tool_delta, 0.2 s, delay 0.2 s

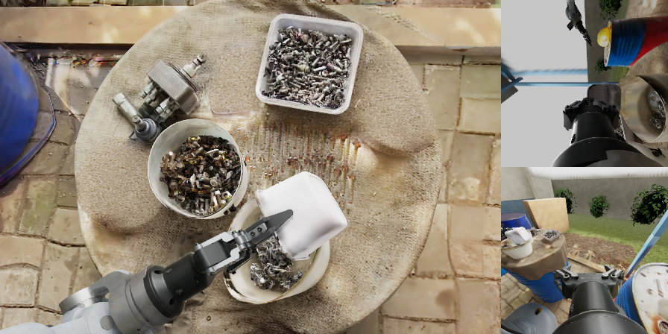R 461 667 -4, -29 57 77, 93 -2 36, 102. L -75 686 95, 87 -14 48, 13 99 6, 5. Camera 881, -17 96 22, 99 17 0

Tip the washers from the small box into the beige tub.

L489493531468492499495
